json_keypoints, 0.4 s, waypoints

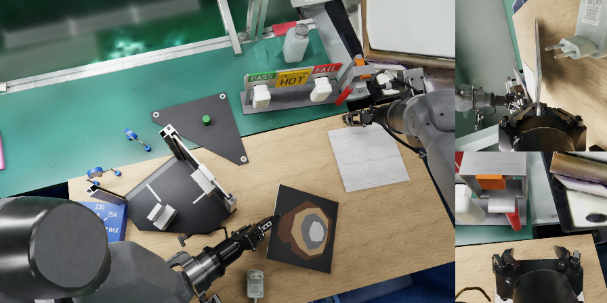R 761 -151 31, 37 17 -91, 41 -91 0, 79. L 441 16 61, 71 -66 -25, -1 34 -94, 5. Camera 363 114 768, 28 7 -96, 23 -97 0
{"right": {"points": [716.4, -171.5, 141.0, 740.6, -106.1, 31.5, 781.6, -196.5, 31.5]}, "left": {"points": [355.8, 95.1, 90.6, 441.0, 20.5, 49.1, 441.4, 12.1, 72.6]}}

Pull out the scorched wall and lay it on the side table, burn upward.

{"right": {"points": [717.1, -170.7, 141.4, 740.6, -105.6, 31.3, 781.8, -197.1, 31.7]}, "left": {"points": [356.8, 94.3, 90.4, 438.6, 27.6, 22.6, 443.0, 3.2, 91.4]}}
